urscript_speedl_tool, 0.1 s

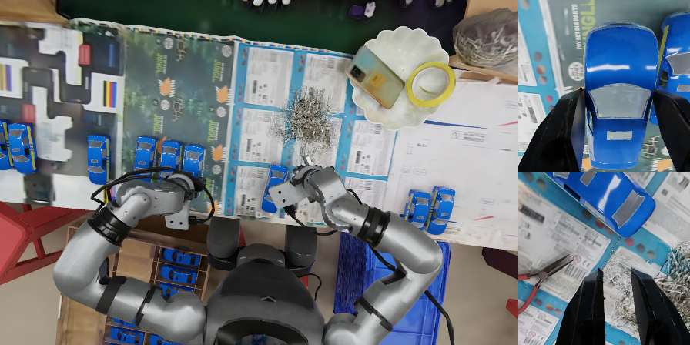R 95 723 -137, -14 99 -6, -45 -1 89, 19. L -158 722 -150, 4 100 -2, -99 4 12, 48. Camera 804, 0 98 -18, 100 0 0

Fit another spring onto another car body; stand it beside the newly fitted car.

speedl(in_tool([-0.010, -0.013, 0.035, 0.06, -0.14, -0.05]), a=5) # right
rq_move(192) # right
speedl(in_tool([0.001, -0.003, 0.045, -0.05, 0.00, 0.01]), a=5) # left
rq_move(244) # left
